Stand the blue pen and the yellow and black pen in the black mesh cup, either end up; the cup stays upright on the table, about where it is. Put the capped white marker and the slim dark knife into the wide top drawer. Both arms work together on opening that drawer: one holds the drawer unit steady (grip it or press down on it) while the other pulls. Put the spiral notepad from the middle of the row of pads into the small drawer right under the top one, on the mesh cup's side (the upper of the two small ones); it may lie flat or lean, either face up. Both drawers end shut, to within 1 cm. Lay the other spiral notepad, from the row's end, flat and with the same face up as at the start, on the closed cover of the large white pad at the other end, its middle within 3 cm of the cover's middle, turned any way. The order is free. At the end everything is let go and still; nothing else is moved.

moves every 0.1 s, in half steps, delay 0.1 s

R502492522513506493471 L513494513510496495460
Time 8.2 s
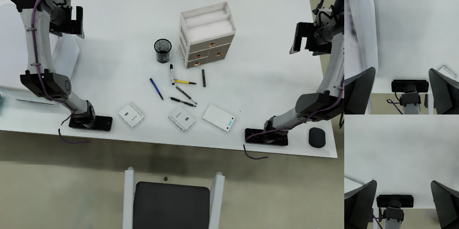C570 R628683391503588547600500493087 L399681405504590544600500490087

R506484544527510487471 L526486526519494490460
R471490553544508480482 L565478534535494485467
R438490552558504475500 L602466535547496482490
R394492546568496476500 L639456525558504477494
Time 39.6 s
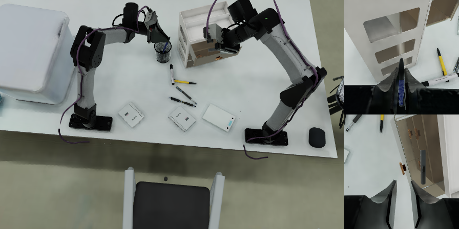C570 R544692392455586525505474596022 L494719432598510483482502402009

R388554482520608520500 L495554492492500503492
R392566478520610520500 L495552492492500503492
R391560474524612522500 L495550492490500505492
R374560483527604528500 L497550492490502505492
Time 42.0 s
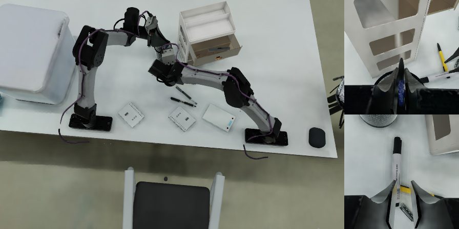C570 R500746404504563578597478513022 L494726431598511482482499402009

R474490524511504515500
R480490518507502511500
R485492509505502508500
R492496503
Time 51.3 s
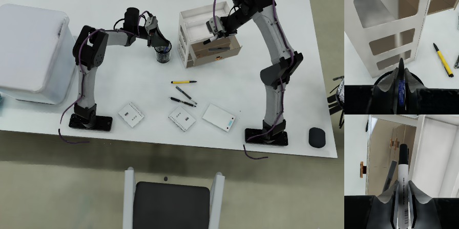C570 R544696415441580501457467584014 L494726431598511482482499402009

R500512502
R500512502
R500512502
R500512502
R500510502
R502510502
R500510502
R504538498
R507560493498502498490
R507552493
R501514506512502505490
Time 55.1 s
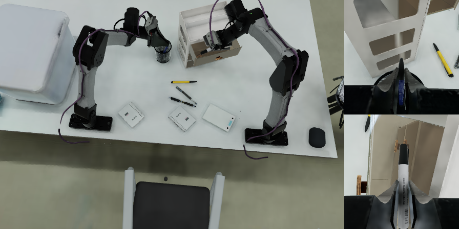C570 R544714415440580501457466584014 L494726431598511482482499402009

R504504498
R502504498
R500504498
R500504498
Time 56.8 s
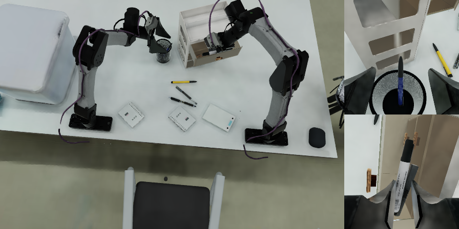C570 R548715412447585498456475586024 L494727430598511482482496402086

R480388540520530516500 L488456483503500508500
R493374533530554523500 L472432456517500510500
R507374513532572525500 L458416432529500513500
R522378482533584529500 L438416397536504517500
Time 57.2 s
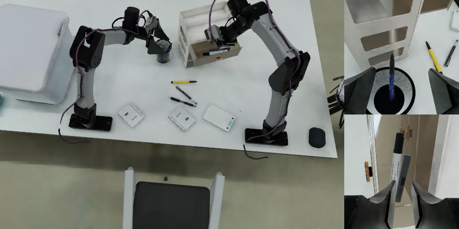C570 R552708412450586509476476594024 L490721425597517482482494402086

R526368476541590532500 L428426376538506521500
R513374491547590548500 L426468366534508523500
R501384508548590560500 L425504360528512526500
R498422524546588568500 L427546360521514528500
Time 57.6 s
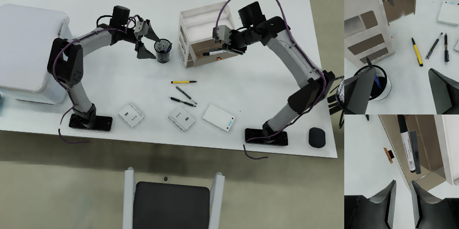C570 R560698402455581539518466592024 L479710405595528483479510403086

R499448532545588574500 L429570362515516531500
R501466534543584578500 L427582364511516531500
R497460538548582584500 L428580366511516529500
R486444547555576593500 L426578366513518529500
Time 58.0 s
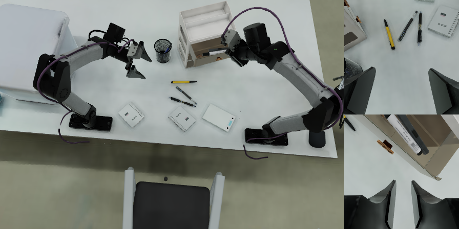C570 R566707398465570562561467572024 L468722384588542477471509405086

R479434552559570601500 L423578364515520529500
R473448557559562599500 L417576365519534528500
R473464557555558595500 L409576366523548528500
R463456560547538578500 L414568389526556526500
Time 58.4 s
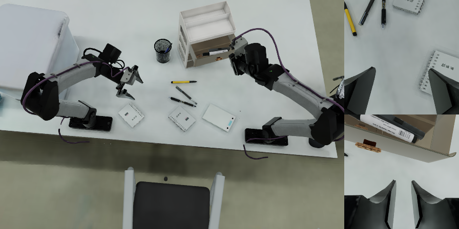C570 R569719399473554580589481542024 L457733363578555470457511410086

R454438564544520564500 L415562405528562526500
R445414579543508550500 L440552439526552516500
R449418583538502539500 L462548459521540508500
R451420585533498531500 L475538468511526505500
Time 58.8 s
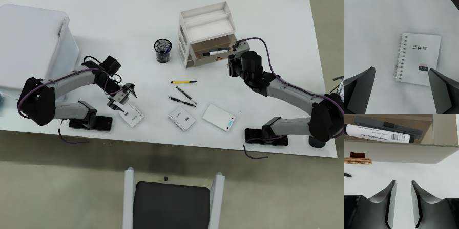C570 R566723404475547585594492532024 L448742353564566460436516425086

R452412593533496527500 L479530472503516506500
R445400605535496527500 L486518481500510504500
R440398614535494527500 L491512487500508502500
R440404610534492525500 L493506491500506502500
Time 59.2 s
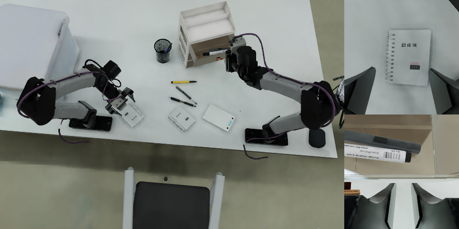C570 R565726414479549585596492528024 L446745351561567458432516428086

R439404606534492525500 L495506490500506502500
R444396591537490527500 L495506490
R451392579539490527500 L495506490
R456392564539490527500 L495504492
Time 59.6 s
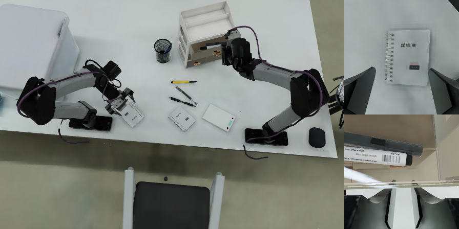C570 R563728422479550584596493528024 L446745350560568457431516429086

R457392558538490525500 L495504494
R459392556538490525500 L496502496
R459392554538490525500 L496502496
R459392552538490525500 L498500496
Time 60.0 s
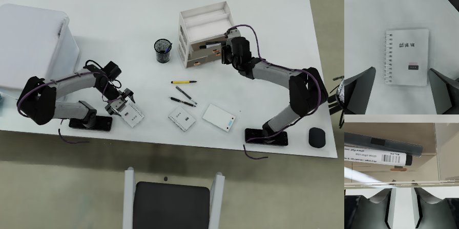C570 R562728422479550584596493528024 L446746350559568457430516430086

R459392552538492525500 L498500496
R462398550536492523500 L498500496
R470412541534494519500 L498500496
R479432530528496516500 L498500496
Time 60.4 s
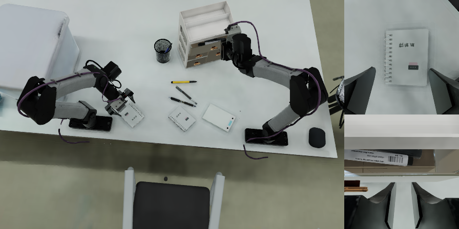C570 R559721426475543587595496530024 L446746350559568456430516430086

R484448524523498512500
R488456517517500510500
R491466513515500509500
R495476509511500507500
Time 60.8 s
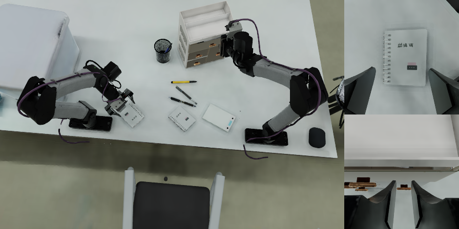C570 R558716429472536589595498530024 L446746350559568456430515430086

R496486504506500503500
R500494500
hold
hold
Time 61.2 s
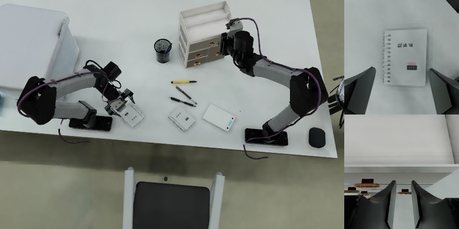C570 R557715429472533590595498530024 L446746350559568456430515430086

R505500491 L501500512505482514500
R509504483498502500500 L500500524511466529500
R518512460494504497500 L520492500522478522500
R530522435489504491500 L540486480529494509500
R555542397474500482500 L534494479522500502500
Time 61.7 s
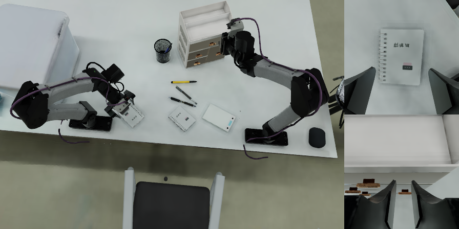C570 R558712427471531591595499530024 L447745345551577461429512431086

R575564371461498471500 L520506494512494501500
R597562355449498465500 L514508517506488499500
R610556345442496463500 L516500521508490495500
R622562336432494464500 L522494520507494491500
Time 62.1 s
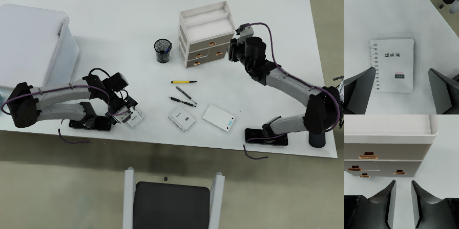C570 R568706412472537589595495532024 L446746341547580463428510431086

R629572326425494467500 L522494520507496491500
R626582318413490470500 L522494518507496491500
R617576311405486474500 L522494518507496491500
R615554333410492480500 L520494516507496491500
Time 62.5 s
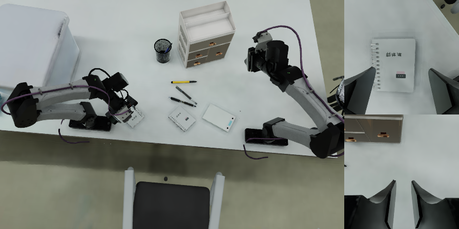C570 R588707395478559578595494532024 L447746342549580464430512430086

R609538351417498488500 L513496511505498493500
R582532386435504492500 L507496507
R552534415449506497500 L502498504
R520542430458500498500
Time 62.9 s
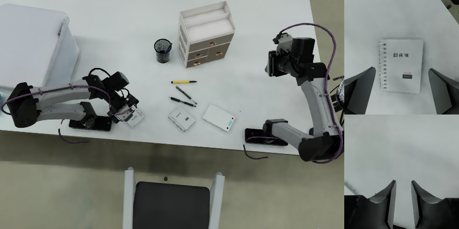C570 R605705385486573567596495526024 L449746344551579466431515430086

R505542441464498499500
R501536448468498501500
R500534452472498501500
R500532454472498501500
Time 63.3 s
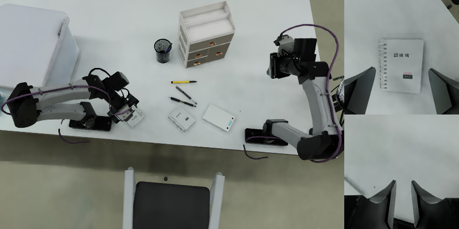C570 R605706383485576564596496527024 L449746344551579467431515430086

R498532454472498501500
R498530456474498500500
R499524462478500500500
R501518468484500499500
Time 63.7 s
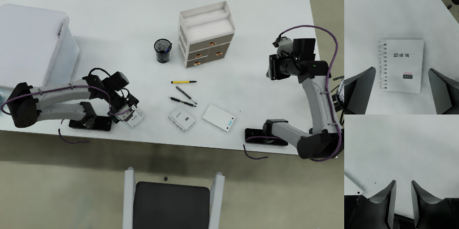C570 R605708380485580558596498528024 L449746344551579467431515430086

R500512476488500501500
R501508484492500501500
R499504492
hold
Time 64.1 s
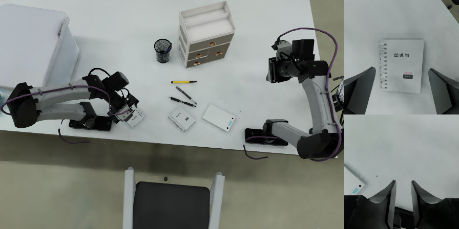C570 R605710377485583554596500528024 L449746344551579467431516430086

hold
hold
hold
L500514498504500498500
L500528498507500493500
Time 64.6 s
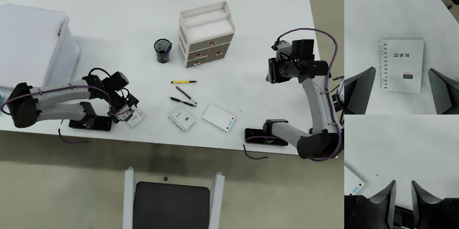C570 R605710377485583553596500528024 L449746344551579467431516430086

L500536502509500493500
L509534507509500491500
L524518518507498491500
L532508525505498491500
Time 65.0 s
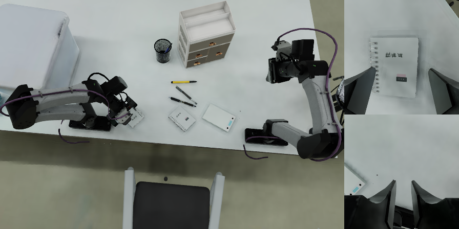C570 R605710377485583553596500528024 L447752343552579469431519431086

L532502525503498494500
L526502520500500498500
L526500518498500500500
L524502518494500503500
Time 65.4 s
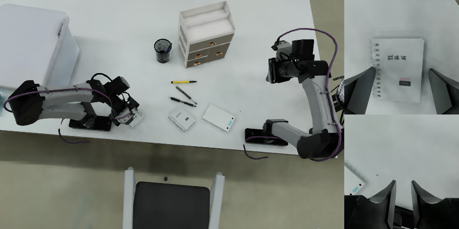C570 R605710377485583553596500528024 L448754344550580467430516430086

L526504520490500505500
L526508518487500507500
L519506510489500507500
L515508509489502507500
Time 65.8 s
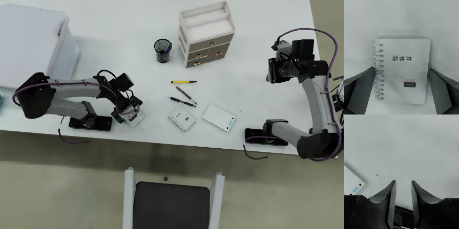C570 R605710377485583553596500528024 L451755346546580462430506429087

L511514509487502511500
L511512509489502509500
L511508509494502503500
L502508504
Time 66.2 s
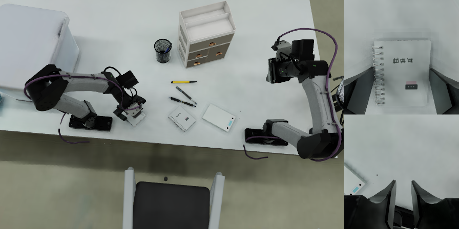C570 R605710377485583553596500528024 L452756347543580458430500429087

L500508502
L498508502
L498508502
L498508502
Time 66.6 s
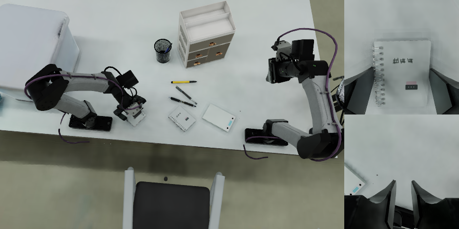C570 R605710377485583553596500528024 L452756347543579457430500429087

L498508502
L498508502
L498508502
L498508502
L498508502
L498508502
L498508502
L500506500500500502460
L500504498498500500460
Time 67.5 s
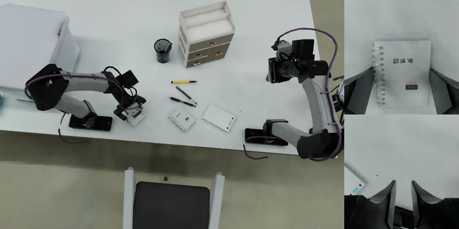C570 R605710377485583554596500528024 L453756347543579457430500429081

L498502498498500500460
L498502498500500502460
L494496497499498506460
L490490497497496508490
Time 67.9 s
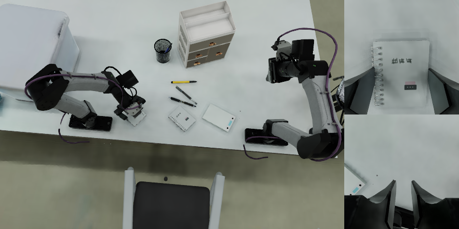C570 R605710377485583554596500528024 L453756347543579457430500429081

L507478507501484510490
L522468520503474514490
L564454522507466515490
L602442519509464515490
L623444505506464524490
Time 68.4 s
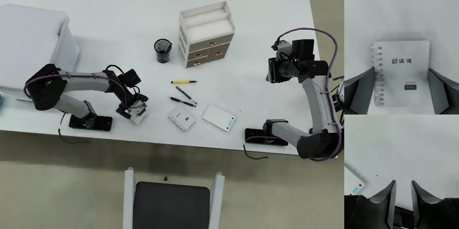C570 R605710377485583554596500528024 L459750348542583464436499423081

L626456499503460532490
L641460499505458528490
L649460501506458524490
L655464502507456515490
